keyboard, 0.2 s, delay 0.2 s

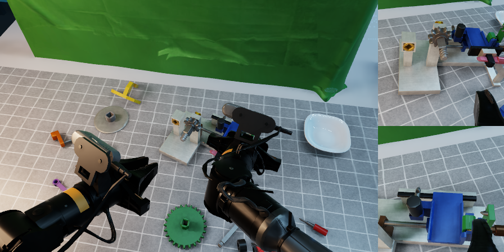R 132 499 316, 37 57 74, 90 -2 -43, 24. L -79 446 224, 61 44 66, 78 -18 -60, 19. Camera 661, 0 82 58, 100 0 0

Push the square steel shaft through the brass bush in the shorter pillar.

R> d14 r11 s18 k2 q2 L> d22 f12 s6 e1 l1 x1
